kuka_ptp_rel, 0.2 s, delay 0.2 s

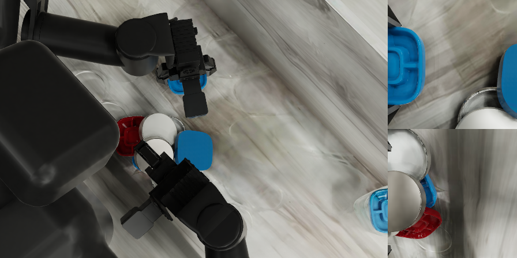R joints 2 -45 47 -121 73 -36 51, 167 -38 72, 3 49 -87, -5 87 49, 106. L joints -20 22 -56 -93 -62 21 -85, 350 69 27, 1 0 -100, -85 52 -1, 89. Camera 145 -180 1201, 11 12 -99, 74 -68 0

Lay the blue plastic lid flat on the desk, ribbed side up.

R: PTP_REL {A1 -0.14, A2 1.51, A3 0.86, A4 1.93, A5 1.71, A6 0.04, A7 -1.03}
R: GRIP(106.5)
L: PTP_REL {A1 0.01, A2 -0.66, A3 -0.26, A4 2.50, A5 0.27, A6 -0.69, A7 1.80}
L: GRIP(74.6)
